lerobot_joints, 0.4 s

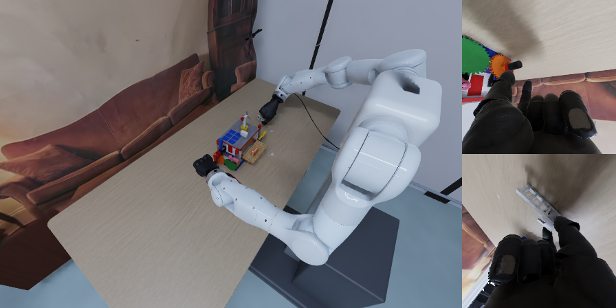R joints -31 -49 -4 -32 -104 -25 -73, 485 -316 27, -12 4 -99, -35 -94 1, 18, tips 11 -135 186, 8 -161 189, -6 -136 119, 4 -135 105, 26 -135 103. L joints 91 -75 -89 -86 81 -24 0, 508 172 88, 18 -70 -69, 97 0 26, 34, tips 13 132 193, 17 176 191, -2 143 106, 14 142 90, 40 133 86. Camera 75 610 843, 39 -54 -75, -81 -59 0
{"right_j1.pos": -31.5, "right_j2.pos": -48.9, "right_j3.pos": -4.0, "right_j4.pos": -31.8, "right_j5.pos": -104.2, "right_j6.pos": -25.1, "right_j7.pos": -73.0, "right_grip.pos": 20, "right_thumb_x.pos": 11.3, "right_thumb_y.pos": -134.5, "right_thumb_z.pos": 186.5, "right_index_x.pos": 7.7, "right_index_y.pos": -161.4, "right_index_z.pos": 188.5, "right_middle_x.pos": -5.7, "right_middle_y.pos": -135.9, "right_middle_z.pos": 118.9, "right_ring_x.pos": 4.1, "right_ring_y.pos": -134.5, "right_ring_z.pos": 105.0, "right_little_x.pos": 25.6, "right_little_y.pos": -135.4, "right_little_z.pos": 102.9, "left_j1.pos": 90.8, "left_j2.pos": -75.4, "left_j3.pos": -89.0, "left_j4.pos": -86.2, "left_j5.pos": 80.7, "left_j6.pos": -23.9, "left_j7.pos": 0.1, "left_grip.pos": 35, "left_thumb_x.pos": 12.7, "left_thumb_y.pos": 131.6, "left_thumb_z.pos": 192.6, "left_index_x.pos": 16.8, "left_index_y.pos": 175.8, "left_index_z.pos": 190.6, "left_middle_x.pos": -1.5, "left_middle_y.pos": 142.6, "left_middle_z.pos": 105.8, "left_ring_x.pos": 14.1, "left_ring_y.pos": 142.3, "left_ring_z.pos": 89.9, "left_little_x.pos": 39.5, "left_little_y.pos": 133.2, "left_little_z.pos": 86.1}

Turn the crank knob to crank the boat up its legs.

{"right_j1.pos": -31.5, "right_j2.pos": -48.9, "right_j3.pos": -4.0, "right_j4.pos": -31.8, "right_j5.pos": -104.2, "right_j6.pos": -25.1, "right_j7.pos": -73.0, "right_grip.pos": 0, "right_thumb_x.pos": 11.2, "right_thumb_y.pos": -134.5, "right_thumb_z.pos": 186.5, "right_index_x.pos": 7.6, "right_index_y.pos": -161.5, "right_index_z.pos": 188.6, "right_middle_x.pos": -5.7, "right_middle_y.pos": -135.9, "right_middle_z.pos": 118.9, "right_ring_x.pos": 4.1, "right_ring_y.pos": -134.5, "right_ring_z.pos": 105.0, "right_little_x.pos": 25.6, "right_little_y.pos": -135.4, "right_little_z.pos": 102.9, "left_j1.pos": 89.7, "left_j2.pos": -75.6, "left_j3.pos": -88.8, "left_j4.pos": -82.9, "left_j5.pos": 81.0, "left_j6.pos": -23.8, "left_j7.pos": 2.3, "left_grip.pos": 38, "left_thumb_x.pos": 13.0, "left_thumb_y.pos": 131.9, "left_thumb_z.pos": 192.4, "left_index_x.pos": 17.0, "left_index_y.pos": 175.3, "left_index_z.pos": 190.3, "left_middle_x.pos": -1.5, "left_middle_y.pos": 142.6, "left_middle_z.pos": 105.8, "left_ring_x.pos": 14.1, "left_ring_y.pos": 142.3, "left_ring_z.pos": 89.9, "left_little_x.pos": 39.4, "left_little_y.pos": 133.3, "left_little_z.pos": 85.9}
